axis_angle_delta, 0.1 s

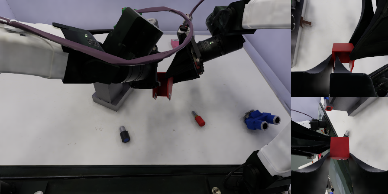R 267 -118 160, -5 90 -43, 32 -40 -86, 41. L 258 -70 151, 69 -44 -57, -32 -90 30, 4. Camera -85 -25 483, 64 -4 -76, -3 -100 3

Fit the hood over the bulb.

right position: 0.0 0.0 0.0; rotation: -0.82 -0.57 0.08 0.2; gripper: 0.0
left gripper: 2.4
